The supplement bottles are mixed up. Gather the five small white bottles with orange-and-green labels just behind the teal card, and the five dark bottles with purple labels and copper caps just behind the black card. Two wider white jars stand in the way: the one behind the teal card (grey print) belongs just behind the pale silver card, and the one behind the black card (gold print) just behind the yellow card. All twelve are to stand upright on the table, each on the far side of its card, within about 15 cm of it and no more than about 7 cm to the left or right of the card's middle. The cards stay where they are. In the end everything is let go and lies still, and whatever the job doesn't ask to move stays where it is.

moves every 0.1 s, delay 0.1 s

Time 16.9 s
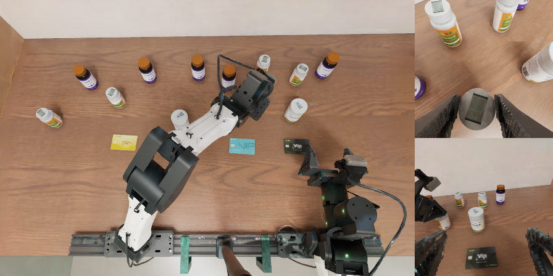C571 R576653299511514598599506488094 L538676351544573552577500436038

L510497498
L507497498
L504498499
L502497500
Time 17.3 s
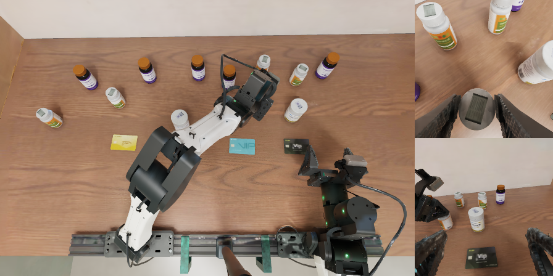C571 R576653299511514598599506488094 L541676351545573552575500434038

L501497500
L500497501
L500498501
L499498501
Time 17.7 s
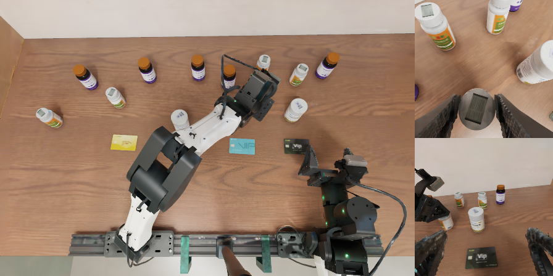C571 R576653299511514598599506488094 L541676350546573551575500434038

L499498501
L500498501
L499498501
L499498501
L499498501
L499498501500499500526
L499498501500499500526
L499498501500499499522
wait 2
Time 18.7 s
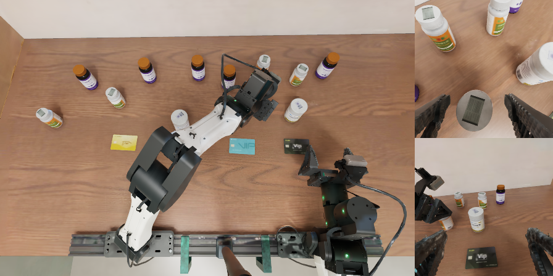C571 R576653299511514598599506488094 L541675351546572552575500434063

hold
L499494499
L499487499
L504475498500501500500
L511460498
L523455495503503497505
L532458489503505496505
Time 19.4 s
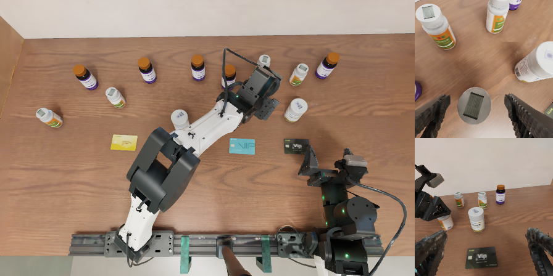C571 R576653299511514598599506488094 L543670350545575549574500433065

L543470482503508497513
L550483479502509498511
L548500479500509499511
L543516480498508502506
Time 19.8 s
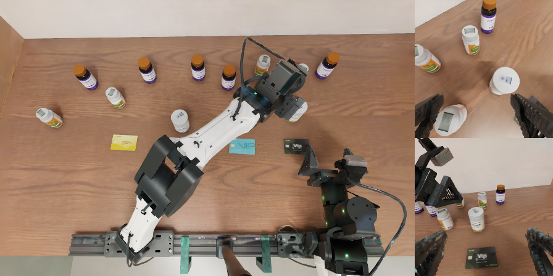C571 R576653299511514598599506488094 L559659344553570548567500426080

L529522486498505503500
L521518491499504502500
L510511496
L505507499
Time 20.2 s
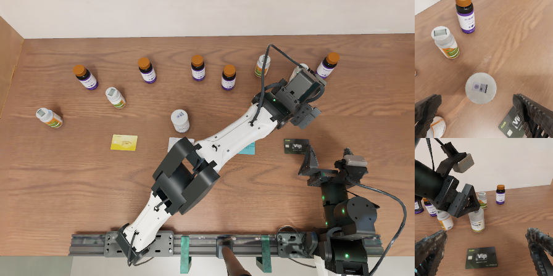C571 R576653299511514598599506488094 L567663340554572544563500422083

L502506500
L502507500
L502507500
L502507500
L502507500
L501505499
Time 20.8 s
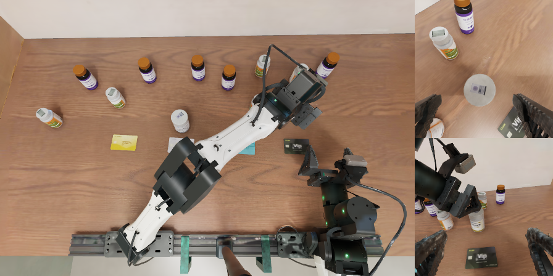C571 R576653299511514598599506488094 L567664341554572544563500422083

L501502499
hold
hold
hold
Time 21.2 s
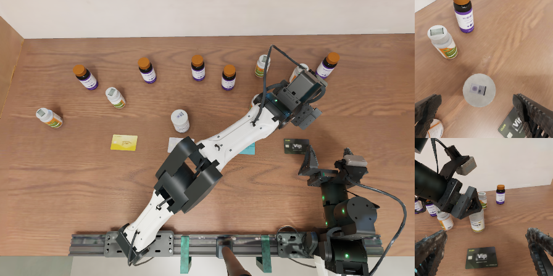C571 R576653299511514598599506488094 L568665341554572543563500422083

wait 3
L502507502
L505513503
L510525506
L514533509
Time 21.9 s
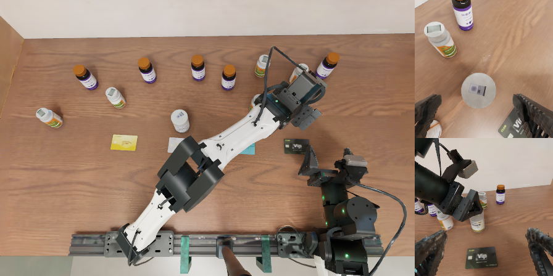C571 R576653299511514598599506488094 L569669341553573543563500422083

L513529508
L509522506
L506506505
L505495504502500497500
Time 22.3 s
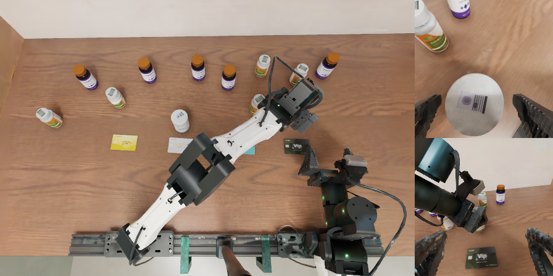C571 R576653299511514598599506488094 L571680343552575541563500422083

L504492504502500497500
L503493503
L503494503
L503494503
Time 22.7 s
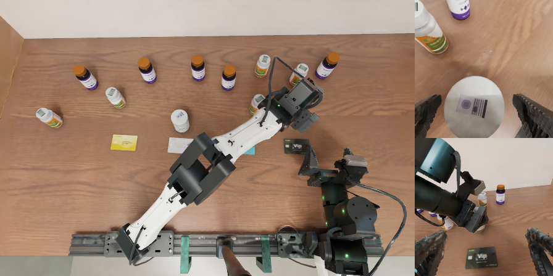C571 R576653299511514598599506488094 L572679343553574542563500422083

L502495502
L501497501
hold
hold
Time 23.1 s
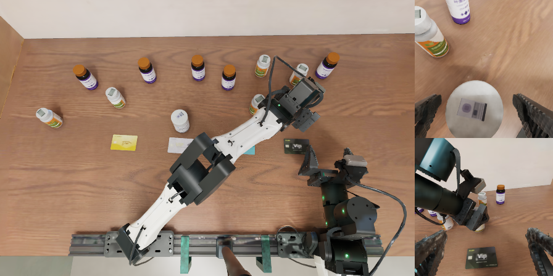C571 R576653299511514598599506488094 L572678344554573543563500422083

hold
L499499500500499500460
L499500500500499500460
L499499500500500500460
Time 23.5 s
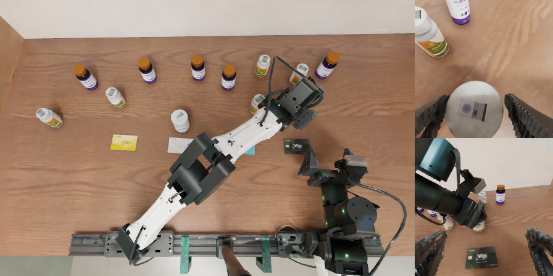C571 R576653299511514598599506488094 L572678344554572543563500422053

L500500499499500500460
L500500499499500500460
L500500500500500500460
L501493502
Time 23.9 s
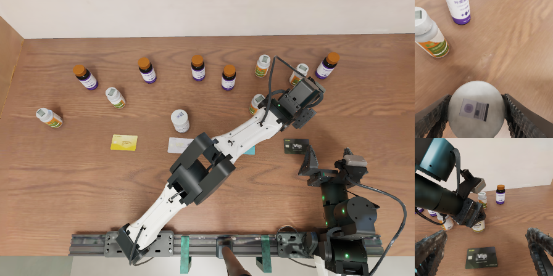C571 R576653299511514598599506488094 L572678344554572543563500422053

L503487503
L500470503500499499490
L495458504
L479448502500496499490
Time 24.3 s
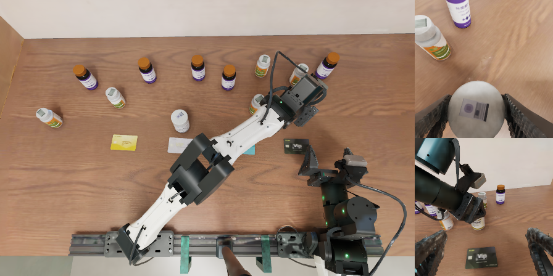C571 R576653299511514598599506488094 L572674343552574542563500422053

L467432502502494497490
L447419506504491495490
L429419508504488495490
L415439508503485497490
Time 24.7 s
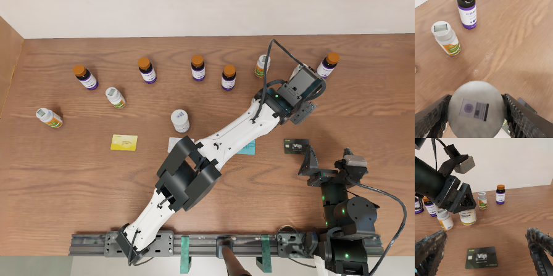C571 R576653299511514598599506488094 L560657342551574545566499425053

L410461506501483499490
L410481504500482500490
L411488504501482499490
L410490504501481499490
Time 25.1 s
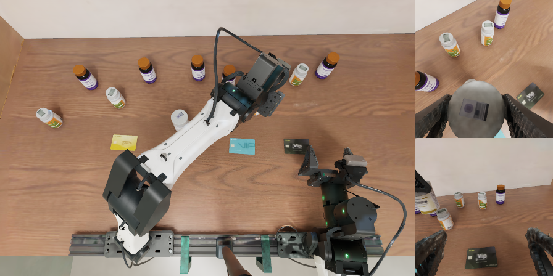C571 R576653299511514598599506488094 L532649342543574552578499437053

L410489504502481499490
L411489504503480499490
L411491502502480499490
L411494501502480499490
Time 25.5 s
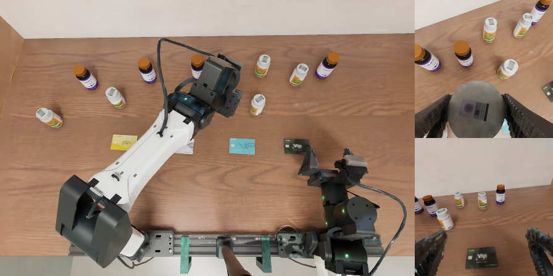C571 R576653299511514598599506488094 L503648342531574560589499454053

L411495501502479499490
L412496500502479499490
L413496499501479500490
L414500497501479500490
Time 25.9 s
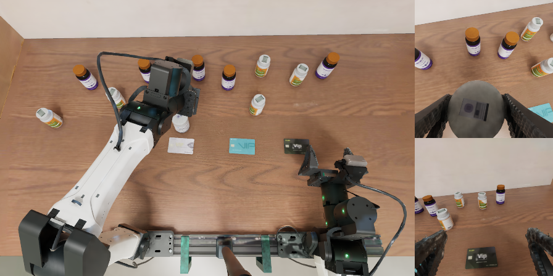C571 R576653299511514598599506488094 L473647342516573567597499477053

L415505495501479500490
L418516493500480500490
L421523494500481500490
L429536493500483501490
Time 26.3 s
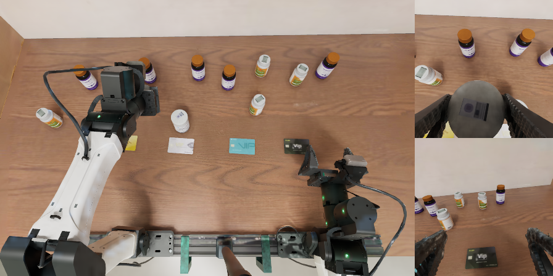C571 R576653299511514598599506488094 L445651342498572569600499503053

L436544492499485501490
L453553490498490500490
L466560490496493500490
L483555490495497499490
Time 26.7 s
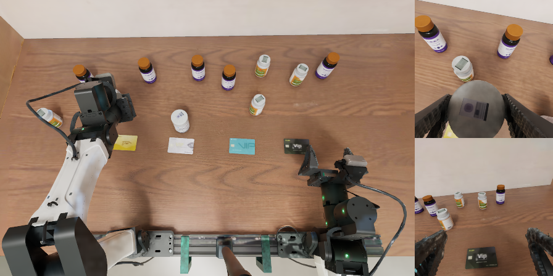C571 R576653299511514598599506488094 L426664341486569571598499520053

L492547490495499499490
L496533494496500499490
L496525497497500500490
L496517497
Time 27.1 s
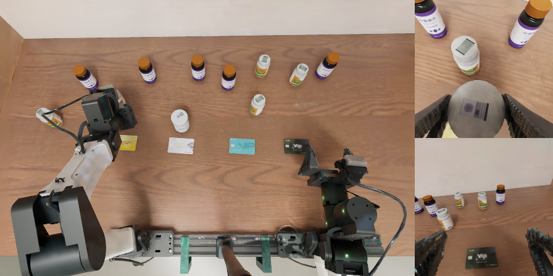C571 R576653299511514598599506488094 L425674341486571569598499521053

L496512494
L497510492
L497509493
L497509493
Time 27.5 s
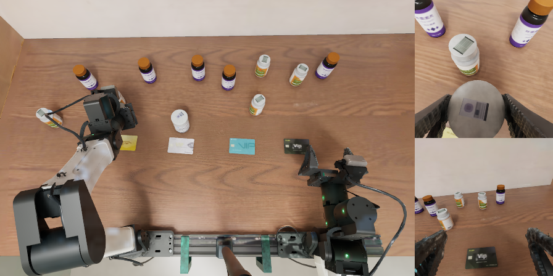C571 R576653299511514598599506488094 L425675341486571569598499521053

L497508493
L497507494
L498504497
L500502498
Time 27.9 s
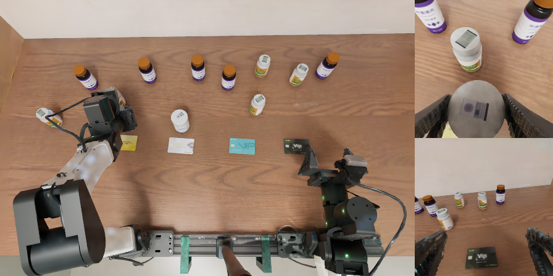C571 R576653299511514598599506488094 L424677340485572568598500521053

hold
hold
hold
hold
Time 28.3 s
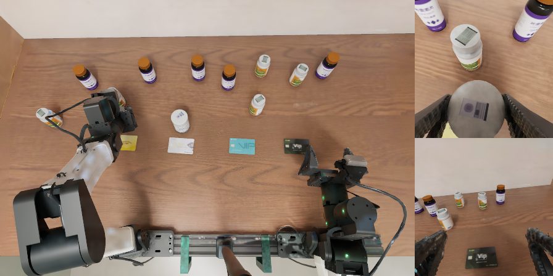C571 R576653299511514598599506488094 L424677339486572568598500521053

L500500500500500500526
L500500500500500500526
L500500500500500500521
hold
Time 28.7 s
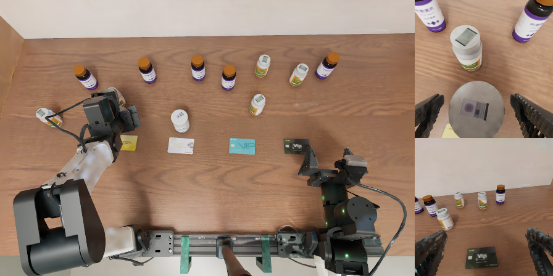C571 R576653299511514598599506488094 L424677340486572568598500521078

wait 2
L500493500
L500486500
L498471505499500499500
L496451514501500500500
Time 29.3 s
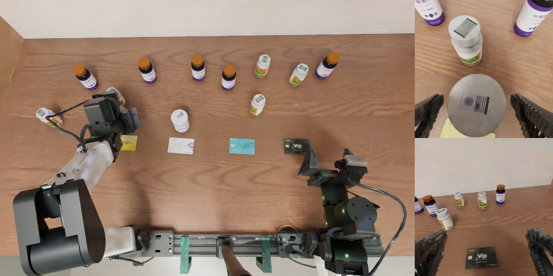C571 R576653299511514598599506488094 L425680336487577562598500521078

L491441529502499500500
L488445535501499500500
L485465539497498499492
L484487539492498498492
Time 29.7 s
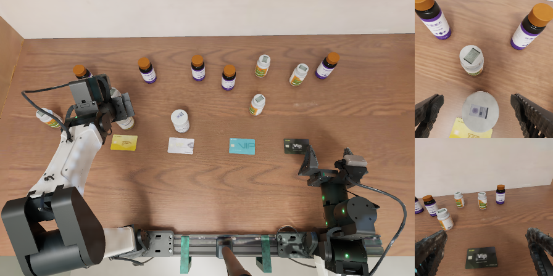C571 R576653299511514598599506488094 L421664345487579560598499522075

L487501530492498498495
L490501523496499499500
L495496514
L497493510
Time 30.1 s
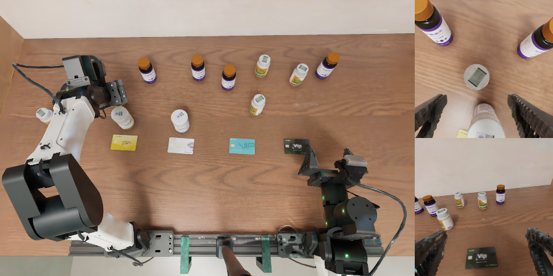C571 R576653299511514598599506488094 L417667352488584552597499524070

L498492507
L498492506
L498493505
L498494505
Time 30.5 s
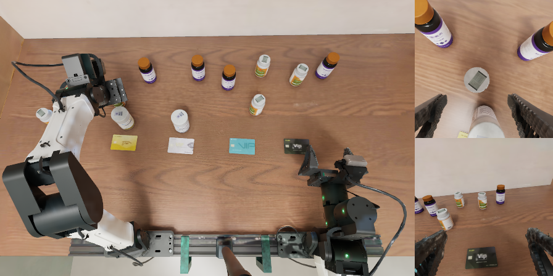C571 R576653299511514598599506488094 L417667352488584552597499523070

L499495504
L499497503
hold
hold
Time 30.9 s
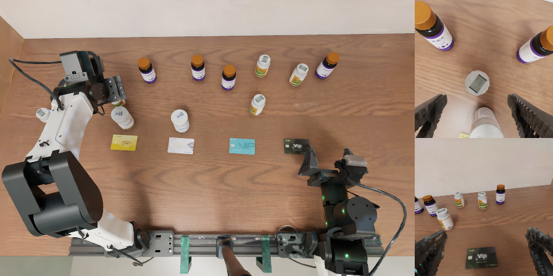C571 R576653299511514598599506488094 L417666354488584553597499523070

hold
hold
L499506503
L498511506
L497521511
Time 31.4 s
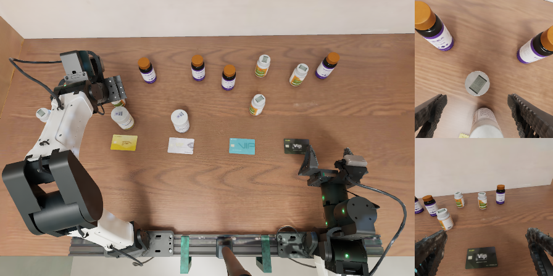C571 R576653299511514598599506488094 L417667354488584552597499524070

L496527516
L497525514
L498520510
L499507507
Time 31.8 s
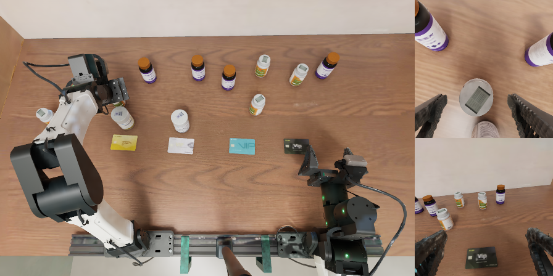C571 R576653299511514598599506488094 L416676358488585551597499524070

L499500505
L499497504
L499497504
L499497504
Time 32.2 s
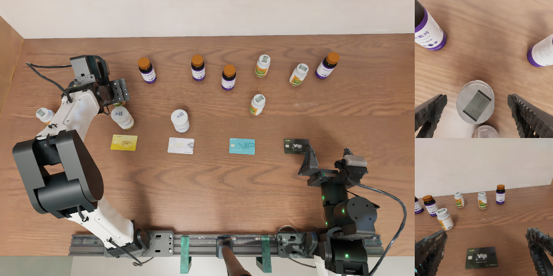C571 R576653299511514598599506488094 L416677359488585552597499523070

L499498502
hold
hold
hold
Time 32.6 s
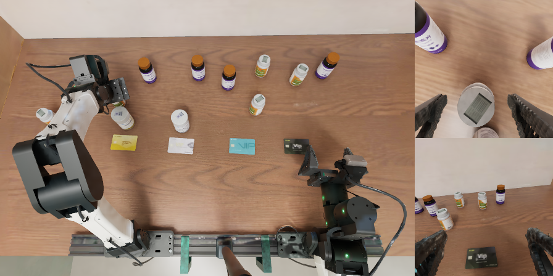C571 R576653299511514598599506488094 L415677359488584553597499524070

hold
L501500500500500500460
L501500500500500500460
L501500500500500500460
L501500500500500500462
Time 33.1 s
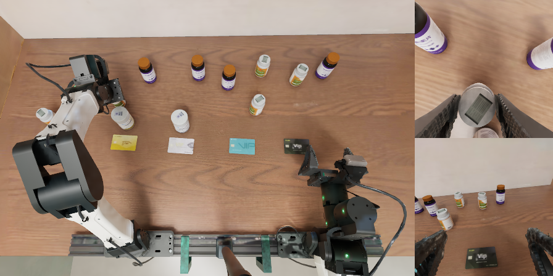C571 R576653299511514598599506488094 L415676359488584553597499524039

L501500500500500500463
L500500500499500500463
L500493502
L500487505
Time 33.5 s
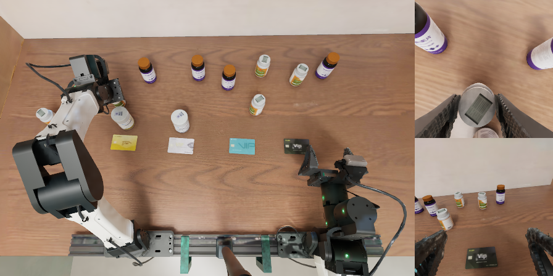C571 R576653299511514598599506488094 L415676359488584552597499524039

L504471503500501500490
L510461500500502500490
L527450495501506500490
L541437494504509501490
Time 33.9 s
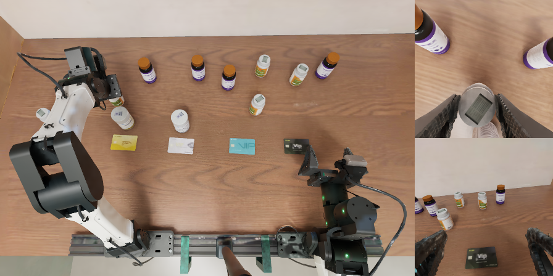C571 R576653299511514598599506488094 L416671358490587548597499523039

L562432492507514501490
L572434490508517501490
L578450484506519500490
L581463481504520500490
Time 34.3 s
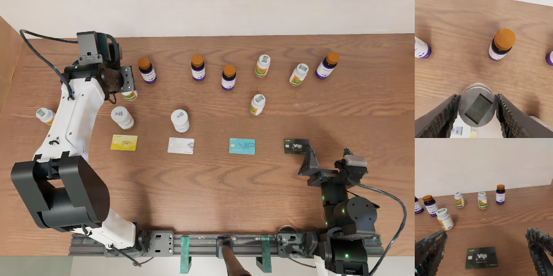C571 R576653299511514598599506488094 L439654356498585552600499505039

L582475479502521500490
L583482478502521500490
L583485478503521499490
L582485477503521499490
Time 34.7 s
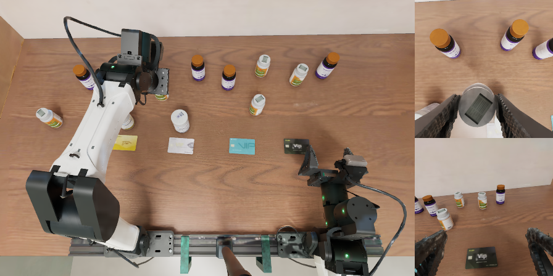C571 R576653299511514598599506488094 L468651352511586551598499480039

L581487477503520499490
L581489478503520499490
L580501479502519499490
L578515480500518500490
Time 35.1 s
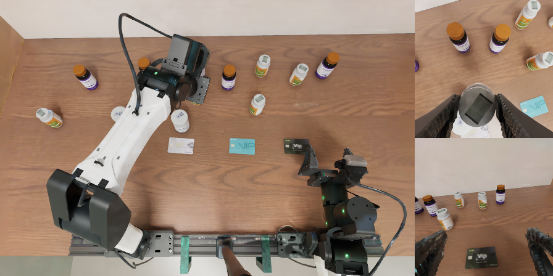C571 R576653299511514598599506488094 L496648346524584549590500457039

L572532482499516500490
L567539483499515500490
L551545484499511501490
L537551484498509501490
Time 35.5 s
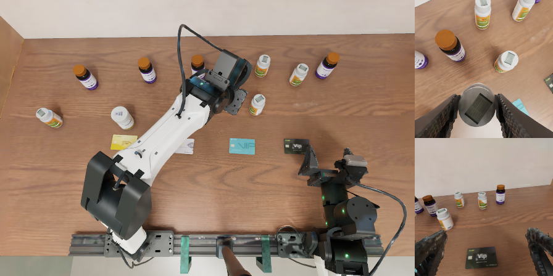C571 R576653299511514598599506488094 L520659343534582546581500441039

L519551486497505502490
L506550487495503504490
L501539490496501504490
L502529493497501503490
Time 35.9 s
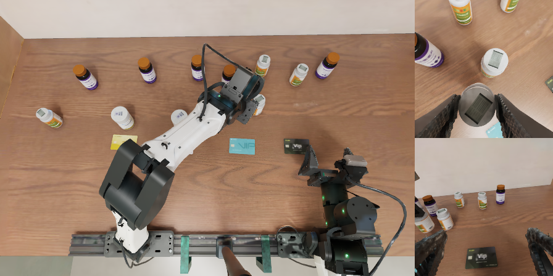C571 R576653299511514598599506488094 L525671343535583544578499438039

L501520493497501502490
L500516492497501502490
L500512491498501502490
L500511491498501502490
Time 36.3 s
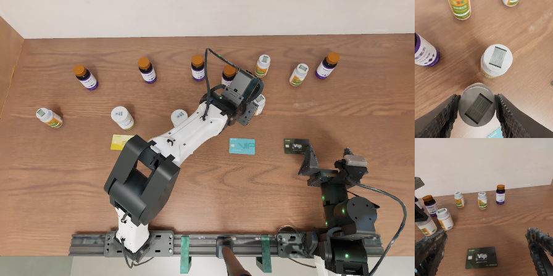C571 R576653299511514598599506488094 L526673343535583544578499438039

L499512491498501502490
L499512491497501502490
L499510492498501502490
L500506495
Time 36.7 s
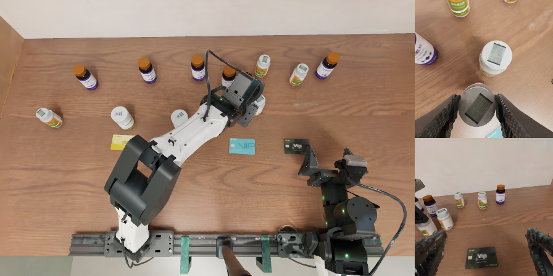C571 R576653299511514598599506488094 L526675342535584543578499437039

L499504497
L499502499
hold
hold
